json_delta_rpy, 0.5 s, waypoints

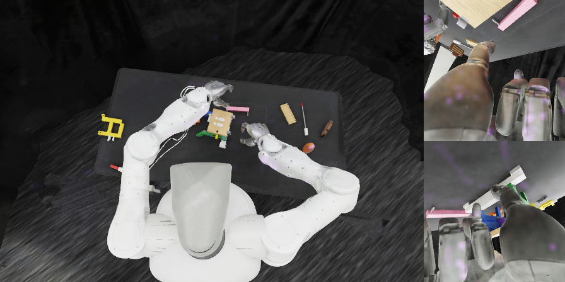R 451 -164 66, 11 35 -93, -99 11 -8, 31, tips -46 -75 199, -44 -114 199, -24 -78 98, -3 -82 92, 18 -87 80. L 610 -85 149, 8 -41 -91, 97 -18 17, 57, tips -51 61 200, -50 128 200, -25 75 101, -5 78 96, 15 80 86. Camera 42 -27 1288, 30 1 -96, 2 -100 -1

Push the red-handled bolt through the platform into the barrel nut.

{"right": {"position": {"x": 18.3, "y": -42.8, "z": -3.5}, "rotation": {"roll": -33.6, "pitch": 3.7, "yaw": 5.4}, "grip": 0.35, "thumb": {"thumb_x": 0.3, "thumb_y": -0.6, "thumb_z": -0.2}, "ring": {"ring_x": 0.0, "ring_y": -0.1, "ring_z": -0.1}}, "left": {"position": {"x": -0.1, "y": 0.0, "z": -0.1}, "grip": 0.63, "thumb": {"thumb_x": 0.2, "thumb_y": 0.6, "thumb_z": -0.1}, "index": {"index_x": 0.2, "index_y": -0.5, "index_z": 0.0}, "little": {"little_x": -0.1, "little_y": 0.1, "little_z": -0.1}}}
